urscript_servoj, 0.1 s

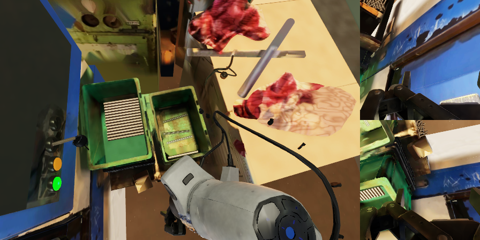R joints -3 -57 -20 -159 -9 121 -25, 323 -323 345, 33 6 -94, -18 98 0, 88. L joints -13 -60 -7 -176 -21 150 16, 354 86 307, 52 -26 -81, 37 93 -6, 88. Camera 347 -365 857, -1 -30 -95, -96 -28 10
servoj([-0.0485, -1.0023, -0.3510, -2.7751, -0.1544, 2.1056, -0.4396]) # right
rq_move(1) # right
servoj([-0.2249, -1.0409, -0.1270, -3.0695, -0.3706, 2.6264, 0.2829]) # left
rq_move(0) # left

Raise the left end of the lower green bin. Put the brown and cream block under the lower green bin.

servoj([-0.0546, -0.9531, -0.3942, -2.7307, -0.1945, 2.0604, -0.5169]) # right
servoj([-0.1720, -0.9354, -0.3743, -3.0701, -0.7513, 2.7565, 0.5313]) # left
